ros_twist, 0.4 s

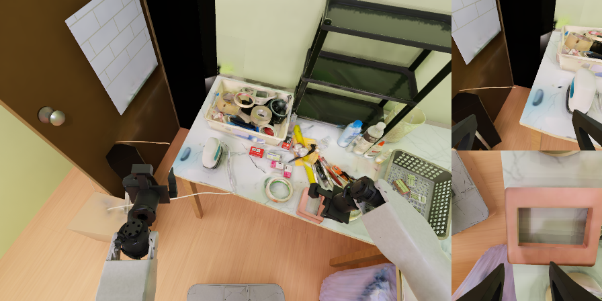R 391 -285 83, 8 17 -98, 91 -43 0, 40. L 455 258 248, 94 2 -33, 1 -100 -3, 89. Base. Camera 162 60 835, 53 -1 -85, 0 -100 1

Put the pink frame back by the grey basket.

right_twist: {linear: {x: -0.003, y: 0.040, z: -0.016}, angular: {x: 0.08, y: -0.05, z: -0.03}}
right_gripper: {position: 0.041}
left_twist: {linear: {x: 0.000, y: 0.000, z: 0.000}, angular: {x: 0.00, y: 0.00, z: 0.00}}
left_gripper: {position: 0.089}
cmd_vel: {linear: {x: 0.000, y: 0.000}, angular: {z: 0.000}}
